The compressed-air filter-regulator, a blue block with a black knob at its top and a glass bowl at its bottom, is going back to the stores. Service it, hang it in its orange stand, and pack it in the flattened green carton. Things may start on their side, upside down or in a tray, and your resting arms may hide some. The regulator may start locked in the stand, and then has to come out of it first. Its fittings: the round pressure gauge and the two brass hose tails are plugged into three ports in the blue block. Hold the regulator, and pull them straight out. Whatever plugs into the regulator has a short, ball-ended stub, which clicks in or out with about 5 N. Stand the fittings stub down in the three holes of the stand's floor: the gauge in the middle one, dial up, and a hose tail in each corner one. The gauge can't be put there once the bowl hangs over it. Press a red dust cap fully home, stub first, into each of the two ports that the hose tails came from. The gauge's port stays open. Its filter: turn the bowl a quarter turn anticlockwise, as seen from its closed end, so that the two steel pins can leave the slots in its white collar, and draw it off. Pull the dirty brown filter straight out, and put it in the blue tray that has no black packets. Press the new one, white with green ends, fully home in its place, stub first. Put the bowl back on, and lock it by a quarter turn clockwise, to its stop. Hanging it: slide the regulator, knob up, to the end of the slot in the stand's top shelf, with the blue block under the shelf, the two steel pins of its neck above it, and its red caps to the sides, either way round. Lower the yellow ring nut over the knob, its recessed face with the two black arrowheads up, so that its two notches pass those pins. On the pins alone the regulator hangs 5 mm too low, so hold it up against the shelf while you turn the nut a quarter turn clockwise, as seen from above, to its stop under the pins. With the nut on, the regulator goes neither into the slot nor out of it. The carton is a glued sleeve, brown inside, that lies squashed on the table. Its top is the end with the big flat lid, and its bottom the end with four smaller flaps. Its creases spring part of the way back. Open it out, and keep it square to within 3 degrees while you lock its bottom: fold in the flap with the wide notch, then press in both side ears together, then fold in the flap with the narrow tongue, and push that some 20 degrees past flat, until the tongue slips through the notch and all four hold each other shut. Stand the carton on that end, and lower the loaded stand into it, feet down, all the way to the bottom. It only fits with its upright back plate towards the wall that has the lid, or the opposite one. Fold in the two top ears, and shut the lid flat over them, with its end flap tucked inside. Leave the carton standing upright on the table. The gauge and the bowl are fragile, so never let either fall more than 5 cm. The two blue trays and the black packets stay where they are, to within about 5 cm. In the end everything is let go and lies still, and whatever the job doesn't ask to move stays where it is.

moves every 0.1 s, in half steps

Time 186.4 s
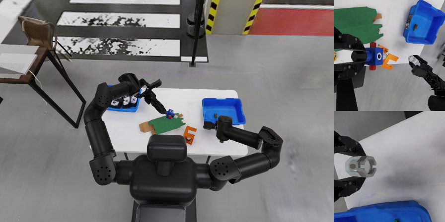C560 R595807372522597507528486595044e617702313 L492763401563569465499456410025e414678359

R446460541522494511490 L510486500504478507490
R468476524513496507490 L507486499503488503490
R468476521513496507490 L507486499503488503490
R456468531518496509490 L507490502504480505490
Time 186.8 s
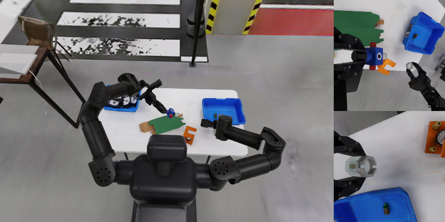C560 R587801378516597520526477594044e618702311 L494762401564573475512459410025e411674357

R446460539522494511490 L512484498504478505490
R468476524513496507490 L507488499503488503490
R466478522513496507490 L507490499503488503490
R455470534519496510490 L508490501502480506490
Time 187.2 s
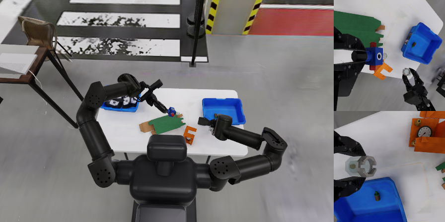C560 R579795384509594532525467591044e618702310 L495761402563576485526461411025e409671355

R445462540523494512490 L512486498502478506490
R469476522513496507490 L508488501503488503490
R466482522513496507490 L507488499503488503490
R454478535520496509490 L508490501505480506490
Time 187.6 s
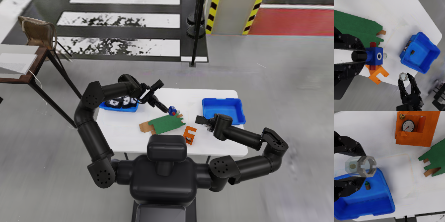C560 R571790390503590544525457587044e618702310 L497759402561579495539465415025e408668354

R442474540522494511490 L512486498505478506490
R439478539523492512490 L512486498504478505490
R438482541523492512490 L513486500505478506490
R444486536520494512490 L513486500504480507490
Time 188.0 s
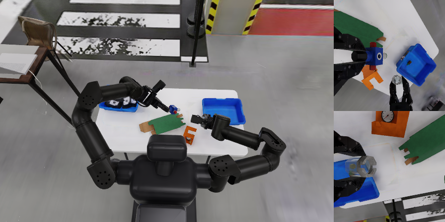C560 R559786399493581558525445580044e617705311 L498758403556582508555470422025e407665352

R444488538523494512490 L509488498501490502490
R445492540524494511490 L504494499
R445494534520494512490
R445494537520494512490e488536507
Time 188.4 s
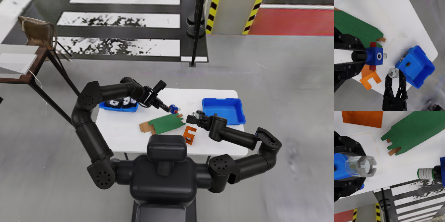C560 R547783407484569570527435571044e615709313 L499757402556582509556471423025e407664352

R444492543524494511490e485540510
R445496534520494512490
R451496532519494510490
R454494532519496508490
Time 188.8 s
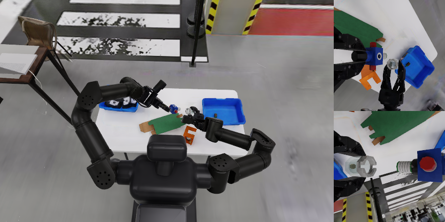C560 R537781415476556580529426561044e612715316 L499757402556582510556470423025e407664352

R459498523513496507490
R465498518511496507490
R479498515509498505490
R481496505
